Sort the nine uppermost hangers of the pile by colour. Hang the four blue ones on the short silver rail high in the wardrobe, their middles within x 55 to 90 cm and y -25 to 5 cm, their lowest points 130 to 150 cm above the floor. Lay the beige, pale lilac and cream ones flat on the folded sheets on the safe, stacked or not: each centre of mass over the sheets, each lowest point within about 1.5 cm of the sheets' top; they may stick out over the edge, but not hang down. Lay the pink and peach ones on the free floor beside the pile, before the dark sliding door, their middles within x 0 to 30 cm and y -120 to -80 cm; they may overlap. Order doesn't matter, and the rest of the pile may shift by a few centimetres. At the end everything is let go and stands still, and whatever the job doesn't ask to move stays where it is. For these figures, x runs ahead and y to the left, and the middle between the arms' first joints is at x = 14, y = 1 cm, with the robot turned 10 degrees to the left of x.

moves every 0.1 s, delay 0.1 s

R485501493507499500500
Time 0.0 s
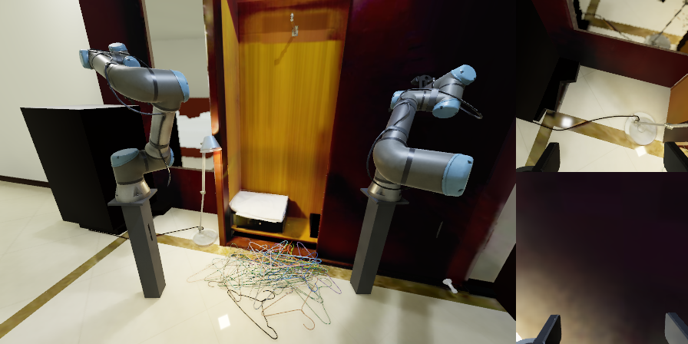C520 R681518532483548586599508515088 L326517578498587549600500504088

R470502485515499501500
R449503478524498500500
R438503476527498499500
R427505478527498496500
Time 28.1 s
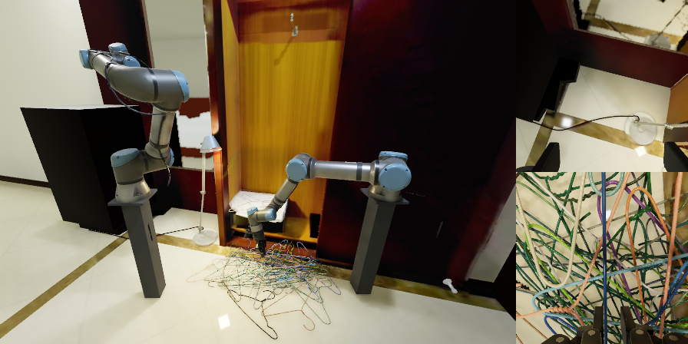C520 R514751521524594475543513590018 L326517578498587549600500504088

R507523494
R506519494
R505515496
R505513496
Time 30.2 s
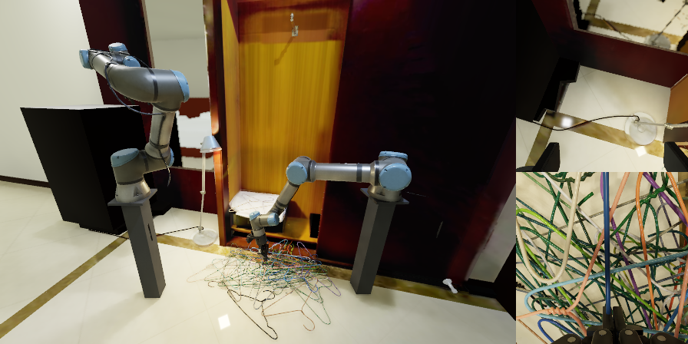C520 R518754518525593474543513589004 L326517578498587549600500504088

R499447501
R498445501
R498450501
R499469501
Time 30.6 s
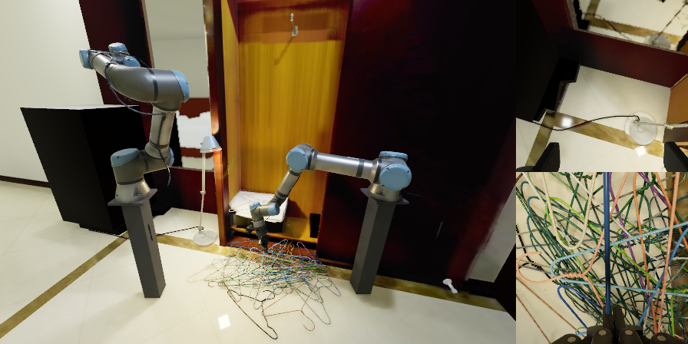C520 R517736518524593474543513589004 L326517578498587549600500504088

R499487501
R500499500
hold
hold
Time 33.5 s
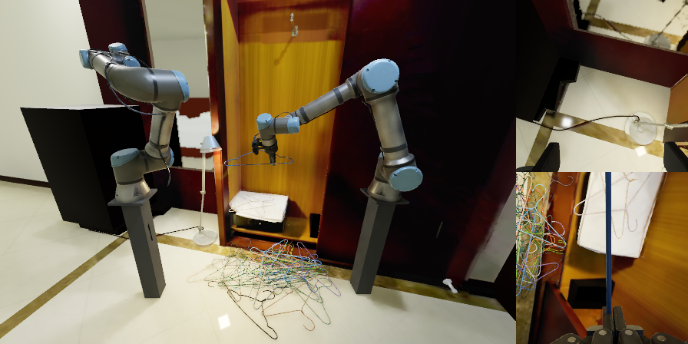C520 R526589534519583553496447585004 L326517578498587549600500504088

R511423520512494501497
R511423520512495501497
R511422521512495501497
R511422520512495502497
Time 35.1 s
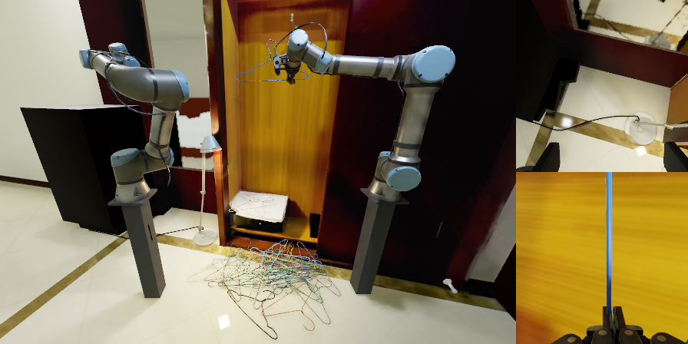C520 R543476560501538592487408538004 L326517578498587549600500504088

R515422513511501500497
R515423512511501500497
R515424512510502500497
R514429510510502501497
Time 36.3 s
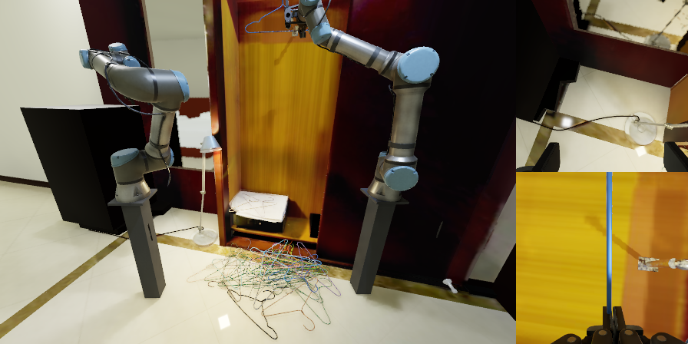C520 R555420568505512599490401512004 L326517578498587549600500504088

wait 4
R501501503498502500497
R501502505497503500497
R503503508495505501497
R503503508495506501497
R505504510494508502497
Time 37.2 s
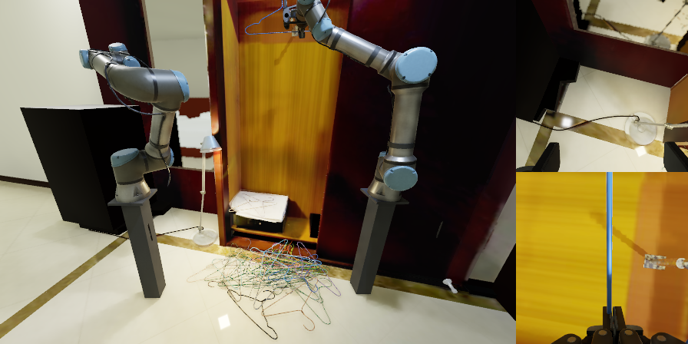C520 R555421570509516598491402517004 L326517578498587549600500504088

R504505510494508501497
R506506511494509501497
R505507510495509501497
R507508510496510501497
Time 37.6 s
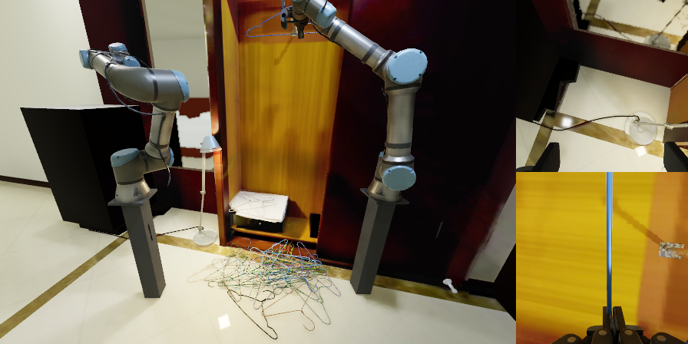C520 R557423573519524595494403525004 L326517578498587549600500504088

R507509510497510501497
R509509513498511500497
R510510515499512499497
R511508525501511498497
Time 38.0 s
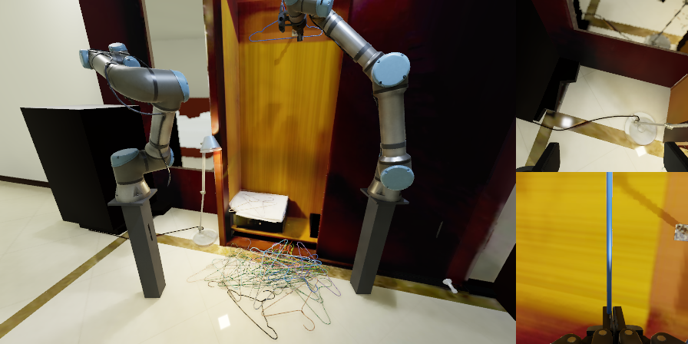C520 R560426578531528591498405530004 L326517578498587549600500504088

R511506533502509498497
R510503535502504498497
R508501530
R507501526
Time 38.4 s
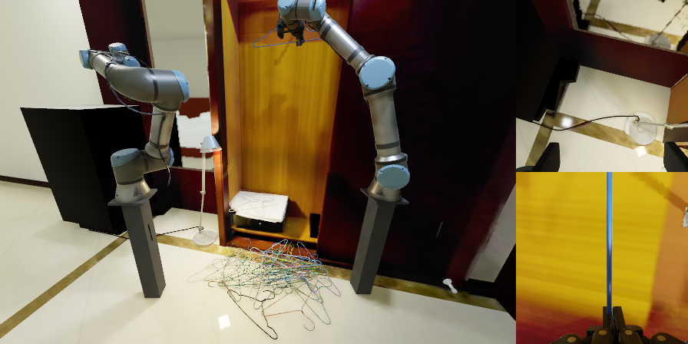C520 R563428589540525588498404528004 L326517578498587549600500504088

R508498524
R508501524
R508501524
R509505524
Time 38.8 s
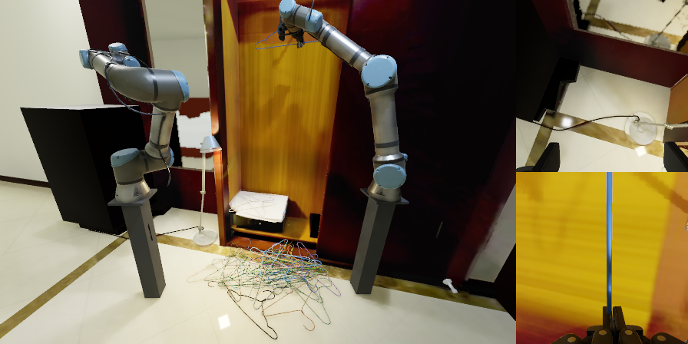C520 R566428598540525588498404528004 L326517578498587549600500504088

R509508523
R512515518
R514519515
R515522507
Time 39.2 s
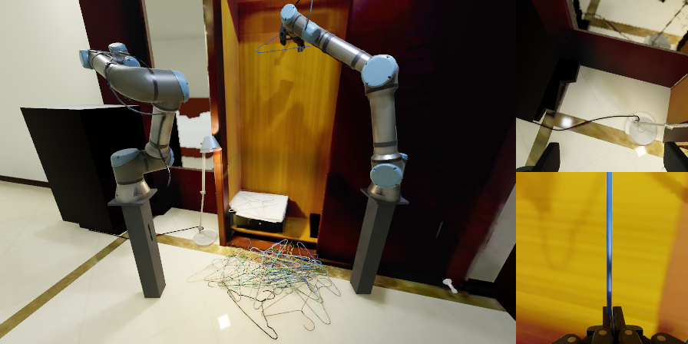C520 R569433606540525588498404528004 L326517578498587549600500504088

R513522502
R508520497
R505518497
R502514497
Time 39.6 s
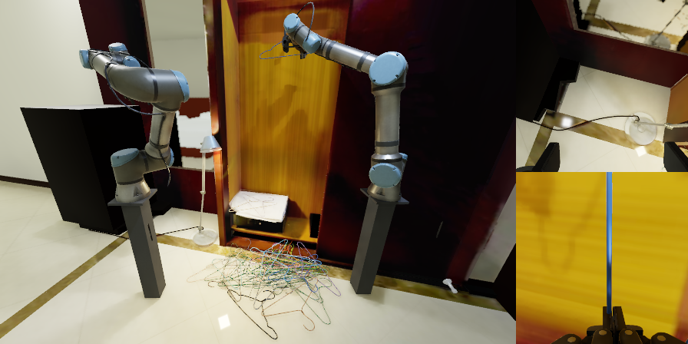C520 R573441608540525588498404528004 L326517578498587549600500504088

R501512497
R500506497
R500502498
R501498498
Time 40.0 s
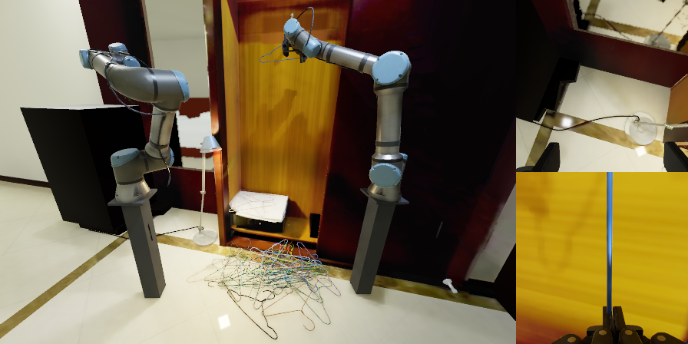C520 R573445607540525588498404528004 L326517578498587549600500504088

hold
hold
hold
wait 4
R499500500500500500514
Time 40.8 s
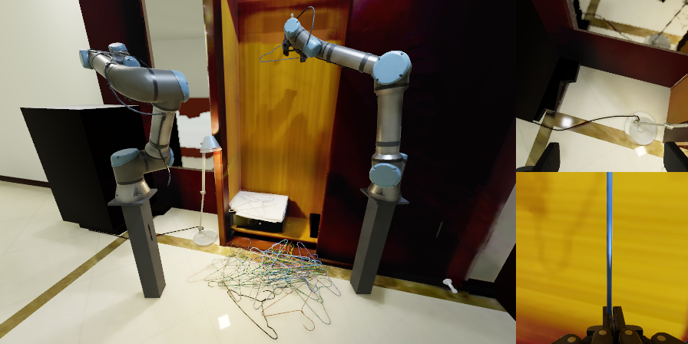C520 R573444607540525588498404528004 L326517578498587549600500504088

R499500500500500500514
R496498493500500500514
R493496486
R488492476
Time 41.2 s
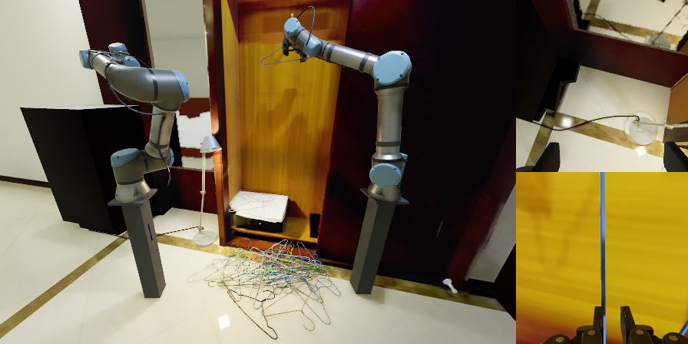C520 R572444605540525588498404528018 L326517578498587549600500504088

R487489472
R477510464497499503500
R469532460493498505500
R464558462490498507500
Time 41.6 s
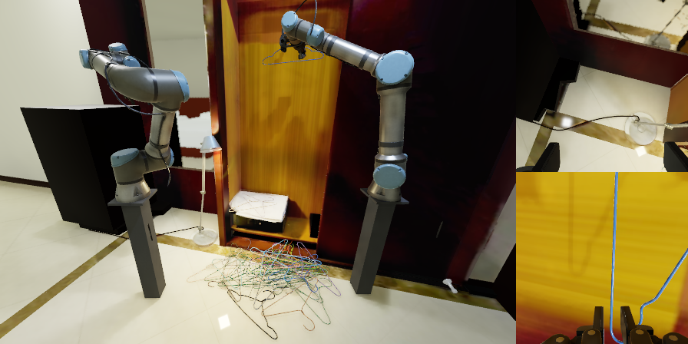C520 R566444594539527588500405530018 L326517578498587549600500504088

R466567469489499507500
R468576476489500507500
R468577478489501506500
R469579480490501505500
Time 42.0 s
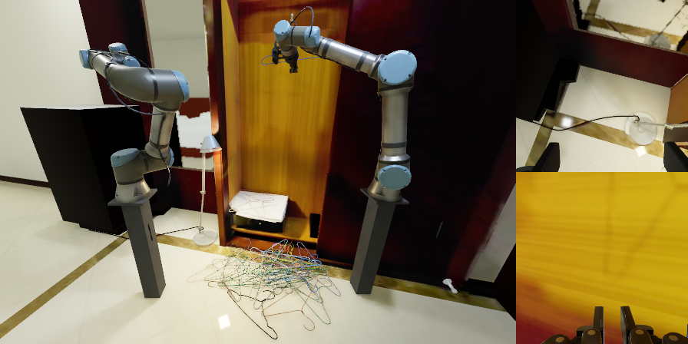C520 R554468582535542583508410543018 L326517578498587549600500504088

R470579481490502504500
R471579482490502504500
R471578482490503504500
R472579482491503505500
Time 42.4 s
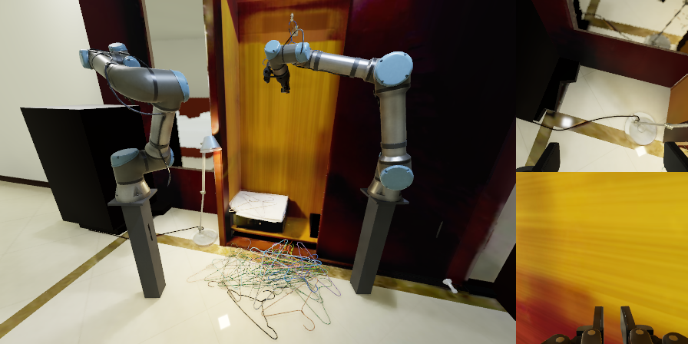C520 R544497575534555576514417553018 L326517578498587549600500504088

R472580482491503504500
R473580482492503504500
R473580482491504504500
R474580482492504504500
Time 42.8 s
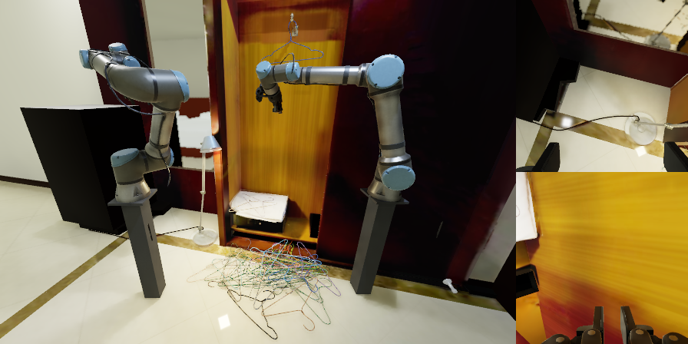C520 R534525568534564569520424562018 L326517578498587549600500504088

R474580482491504504500
R474580481492503504500
R475580482491504504500
R475581482492504504500
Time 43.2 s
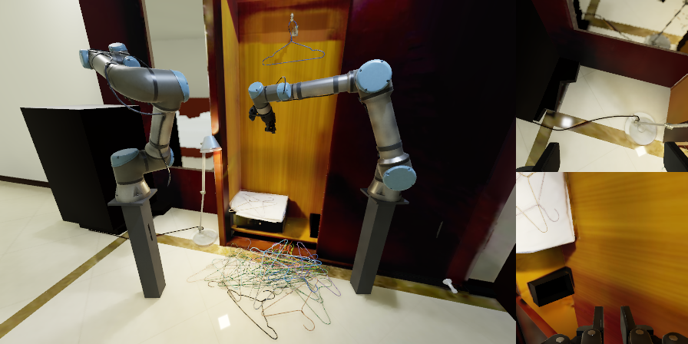C520 R525554562533573559527432568018 L326517578498587549600500504088

R476581482492504504500
R476581481492503504500
R477581481492503504500
R477581481492504504500
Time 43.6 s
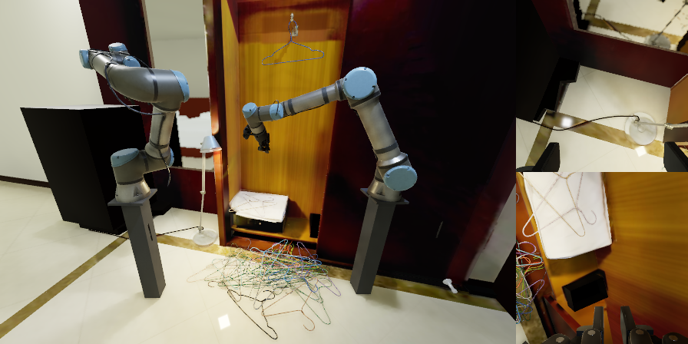C520 R516583555532580550534441573018 L326517578498587549600500504088

R477581481492504505500
R477581481492504505500
R478581481492503505500
R479582481492504504500
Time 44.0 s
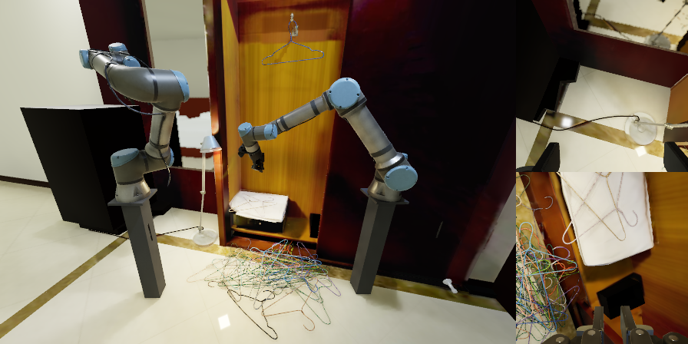C520 R508612548529587540541451577018 L326517578498587549600500504088

R479581482492504505500
R479581482492504505500
R479581481493503506500
R479581481493503506500
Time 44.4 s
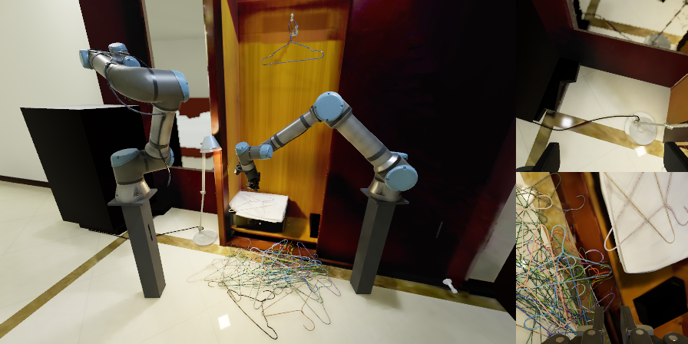C520 R500641542525592530547461579018 L326517578498587549600500504088

R480581481493503506500
R482581482492503506500
R482582481492503506500
R483582481493503506500
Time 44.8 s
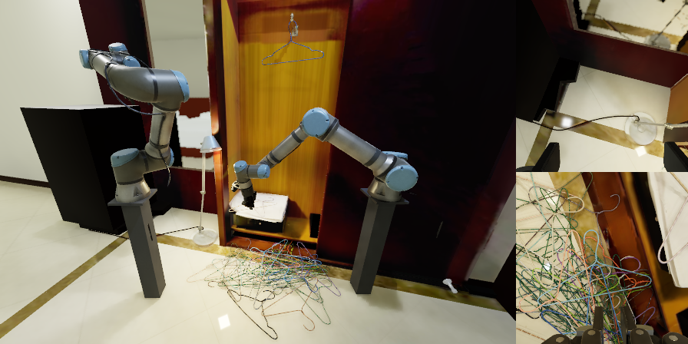C520 R493671535519596521553473580018 L326517578498587549600500504088

R483582482493503506500
R485583483493503506500
R486583483493503507500
R489578486495503506500
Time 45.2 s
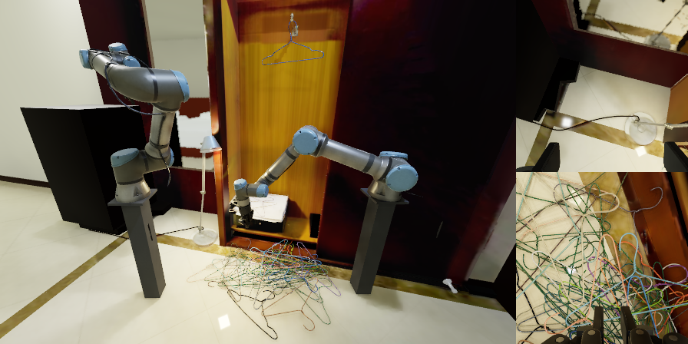C520 R487700528511599511557484580018 L326517578498587549600500504088

R491574488495502506500
R496560494497501503500
R500550498
R502527502
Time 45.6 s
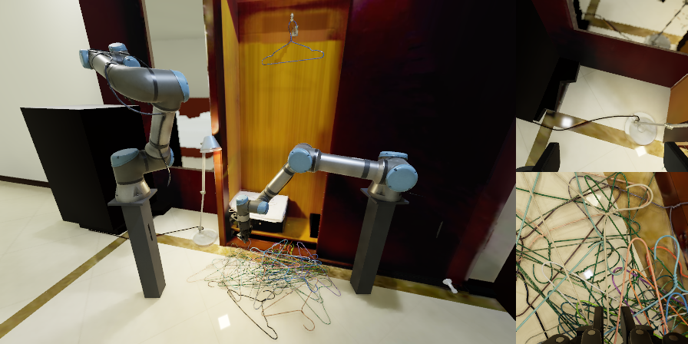C520 R484725524505600506560492580018 L326517578498587549600500504088

R502513501
hold
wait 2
R502517501
R503533503
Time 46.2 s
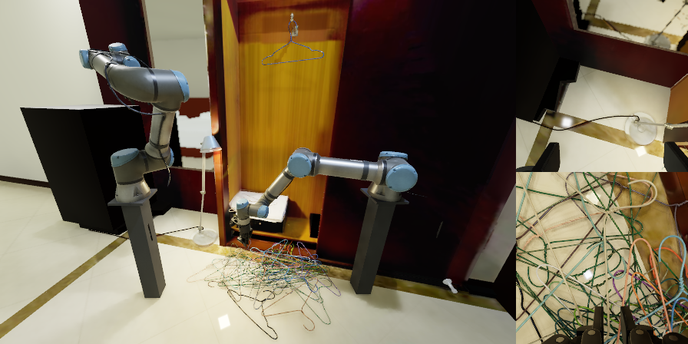C520 R484730525506600506560492580018 L326517578498587549600500504088

R503551504
R503557505
R504555504
R504548504
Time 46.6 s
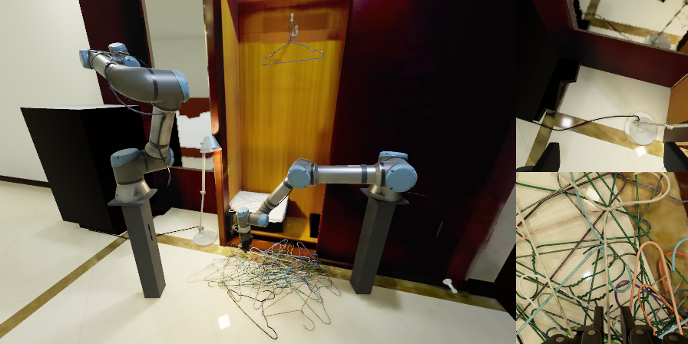C520 R485747526505600506560492580018 L326517578498587549600500504088

R503537502
R502531502
R503523501
R503520501
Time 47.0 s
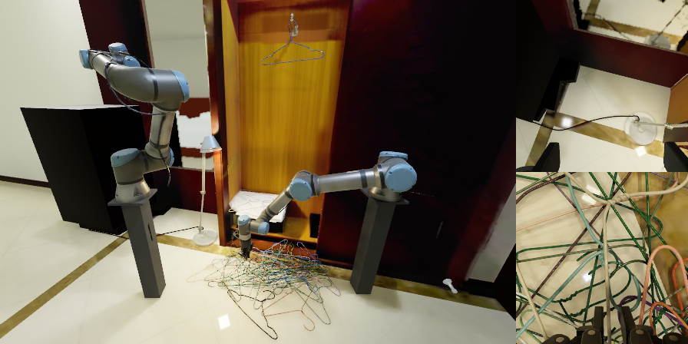C520 R485761527505600506560492580018 L326517578498587549600500504088

R502515501
R501513501
R502509501
R502506500
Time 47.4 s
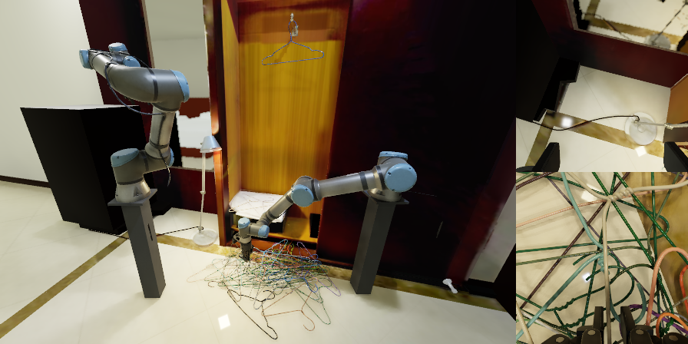C520 R486766527505600506560492580018 L326517578498587549600500504088

R502504500
R501503500
R501502500
hold
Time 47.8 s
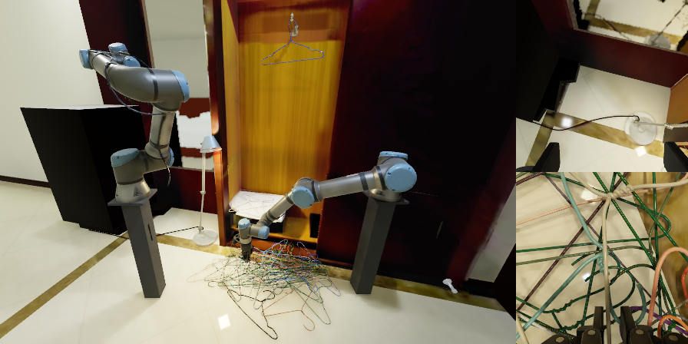C520 R486767527505600506560492580018 L326517578498587549600500504088

R501502500
R501502500
R501501500500500500483
R500500500500500500483
R500495500501500500484
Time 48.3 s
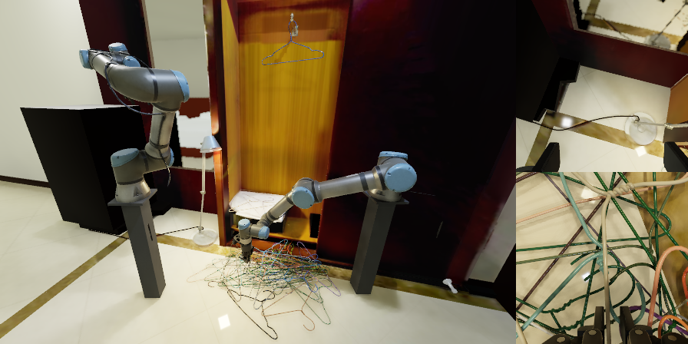C520 R487768527506600506560492580010 L326517578498587549600500504088

R497489501
R499483500
R497478500
R498470500
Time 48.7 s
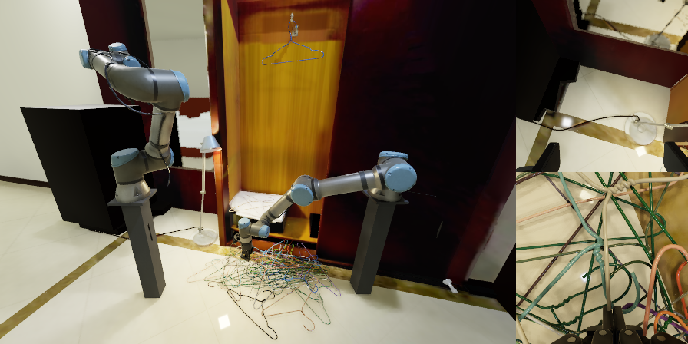C520 R487764527506600507560491580004 L326517578498587549600500504088

R498464500
R498453500
R498446500
R498444500
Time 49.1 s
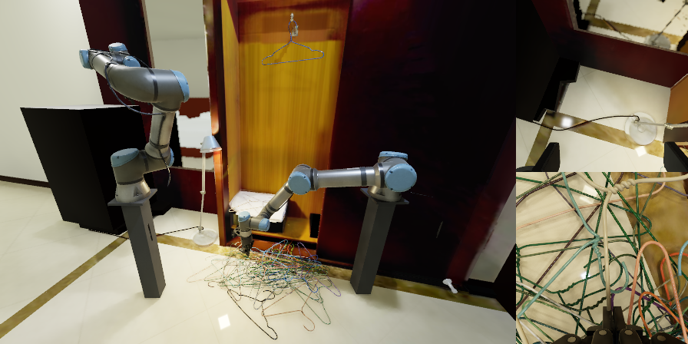C520 R487751527506600506560491580004 L326517578498587549600500504088

R498448500
R498469500
R499486499
R499499499
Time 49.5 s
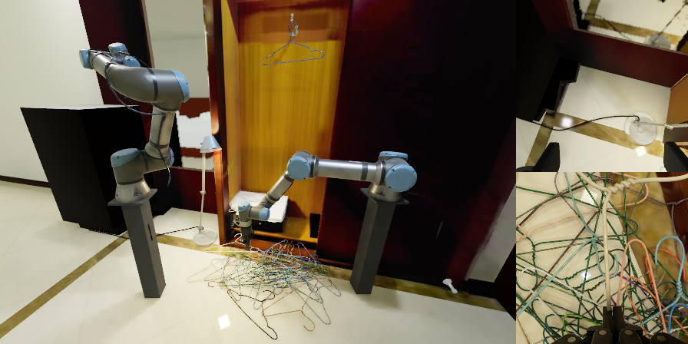C520 R486735528506600507560491580004 L326517578498587549600500504088

hold
hold
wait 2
R505481499502503502497
R511463499504506503497
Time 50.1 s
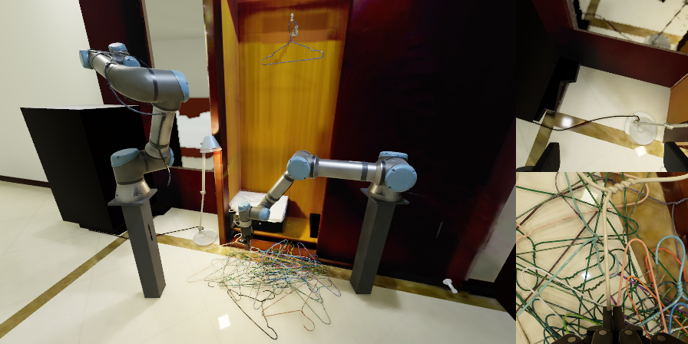C520 R487735527506600507560491579004 L326517578498587549600500504088

R522442498508511503497
R529434498509513502497
R540431499510516501497
R544431503510516501497
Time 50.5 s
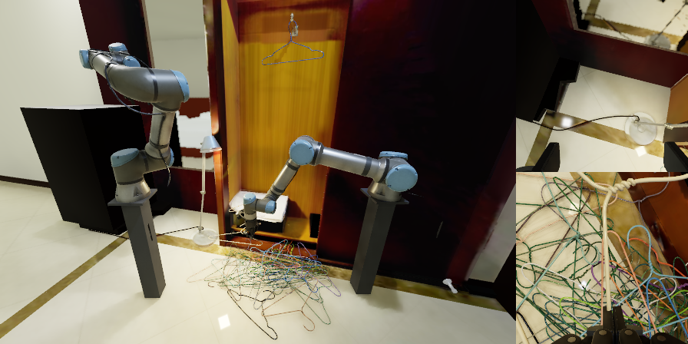C520 R495715527504599515571486569004 L326517578498587549600500504088

R548440518509520500497
R549446531507522500497
R541459553504525501497
R531465564503524502497
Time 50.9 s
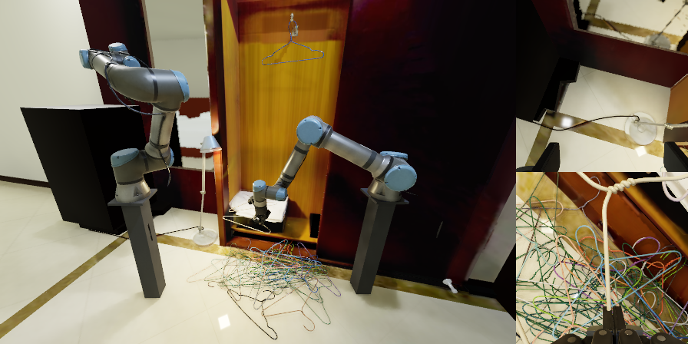C520 R512693534509597524586480547004 L326517578498587549600500504088

R517475576501523503497
R510480578501521503497
R500486581501520505497
R496489581501519505497
